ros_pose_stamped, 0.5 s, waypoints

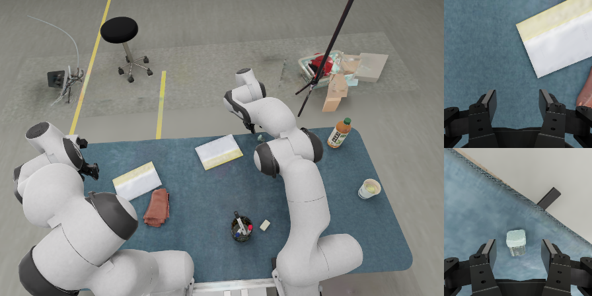R 679 -187 66, -30 -23 -93, 61 -79 0, 48. L 380 549 234, -1 -1 -100, 3 -100 1, 45. Camera -108 28 1192, 52 -2 -85, -7 -100 -2
right_pose: {position: {x: 0.6792, y: -0.1867, z: 0.0657}, orientation: {x: 0.928, y: 0.318, z: -0.182, w: 0.062}}
right_gripper: {position: 0.0475}
left_pose: {position: {x: 0.3799, y: 0.5486, z: 0.2343}, orientation: {x: 1.000, y: 0.015, z: -0.003, w: 0.005}}
left_gripper: {position: 0.0455}

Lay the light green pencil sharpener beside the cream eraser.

right_pose: {position: {x: 0.6610, y: -0.1951, z: 0.0274}, orientation: {x: 0.905, y: 0.380, z: -0.178, w: 0.075}}
right_gripper: {position: 0.0477}
left_pose: {position: {x: 0.3809, y: 0.5493, z: 0.2347}, orientation: {x: 1.000, y: 0.015, z: -0.001, w: 0.004}}
left_gripper: {position: 0.0456}
